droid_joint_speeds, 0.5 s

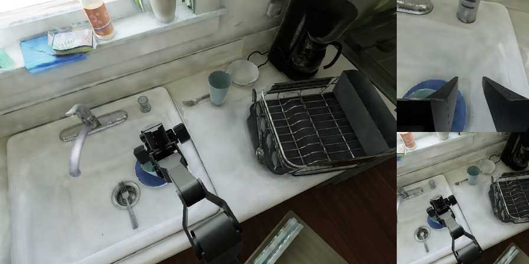R joints -14 119 68 10 8 -7, 507 -145 32, 69 -30 -66, -25 -95 17, 30. Camera 150 -1 750, 34 -32 -88, -68 -73 0

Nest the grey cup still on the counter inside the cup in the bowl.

[-0.36, 0.02, 0.57, -0.48, -0.10, -0.06, 0.65]
